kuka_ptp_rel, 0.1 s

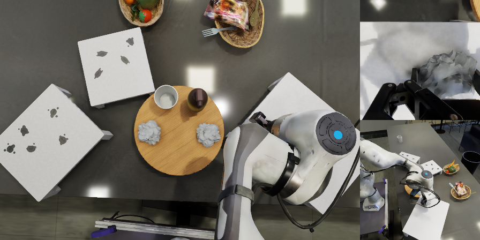R joints -8 -3 -18 -130 1 129 10, 468 -220 157, 3 0 -100, 60 80 2, 76. Camera 425 20 899, 8 2 -100, 8 -100 -1

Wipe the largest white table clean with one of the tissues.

PTP_REL {A1 -0.37, A2 0.49, A3 -0.36, A4 0.66, A5 0.08, A6 -0.27, A7 -0.83}
GRIP(36.5)
